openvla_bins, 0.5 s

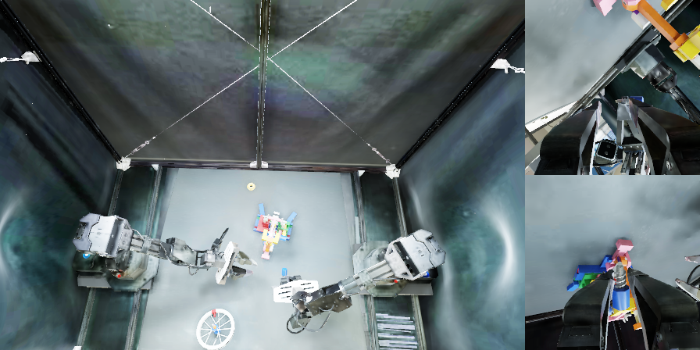R 77 358 1098, -29 0 96, -95 4 -29, 11. L -36 328 1119, 87 23 43, 37 -89 -27, 28. Camera 1269, 3 -43 -90

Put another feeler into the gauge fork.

115 124 134 162 140 70 0 128 127 128 128 128 128 123
